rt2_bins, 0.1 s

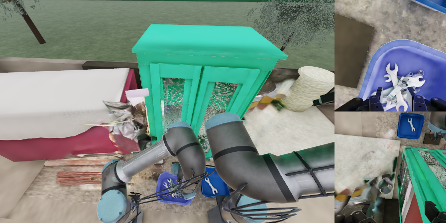R 267 -529 996, 49 -1 -87, -1 100 -2, 88. L 243 -63 128, -10 20 -97, -97 -25 5, 44. Camera -83 63 1327, 68 0 -73, 0 -100 0

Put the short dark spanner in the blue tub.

0 128 128 128 128 128 128 0 128 135 127 125 128 105 126
